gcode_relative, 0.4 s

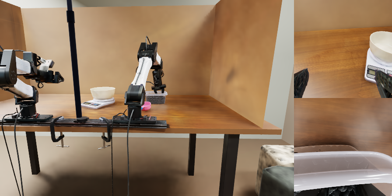R 466 -374 36, 2 -16 -99, 6 -98 17, 24. L 255 255 185, 95 -17 -27, -18 -98 0, 95. Camera -767 -351 290, 98 6 -20, 6 -100 0

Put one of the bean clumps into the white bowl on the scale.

T1 G91 G1 X1.5 Y0.5 Z-1.5 A2.4 B-0.9 C-16.0 S24.3
T2 G91 G1 X0.0 Y0.0 Z0.0 A0.0 B0.0 C0.0 S96.2
